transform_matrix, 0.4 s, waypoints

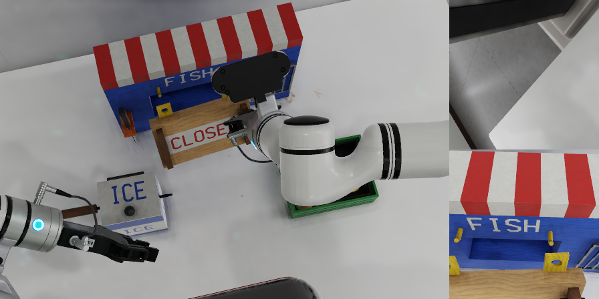R 439 -33 164, 50 6 -86, 12 -99 0, 10. L 254 154 203, -22 -73 -65, 55 47 -70, 21. Camera 99 70 1032, 32 -6 -95, -19 -98 0
right matrix: 0.855 0.125 0.504 0.439 0.108 -0.992 0.062 -0.033 0.507 0.001 -0.862 0.164; gripper: 0.010
left matrix: -0.810 0.545 -0.215 0.254 0.507 0.466 -0.725 0.154 -0.295 -0.697 -0.654 0.203; gripper: 0.021

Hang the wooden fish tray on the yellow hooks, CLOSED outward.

right matrix: 0.868 0.060 0.492 0.452 0.053 -0.998 0.028 -0.029 0.493 0.001 -0.870 0.151; gripper: 0.000
left matrix: -0.811 0.544 -0.216 0.254 0.507 0.467 -0.725 0.154 -0.293 -0.697 -0.654 0.203; gripper: 0.022
